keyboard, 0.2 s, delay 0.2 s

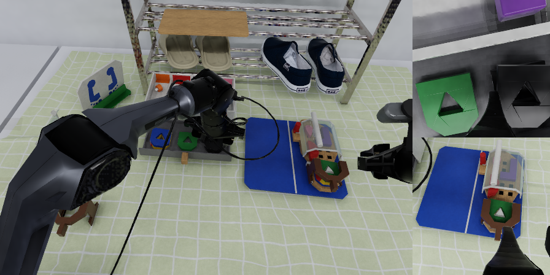R 309 375 275, -2 76 65, 100 0 4, 31. L 33 539 442, 6 97 24, 96 1 -26, 51. Camera 579, 2 77 64, 100 -2 0

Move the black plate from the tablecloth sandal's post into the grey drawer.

L> a1 r3 z10
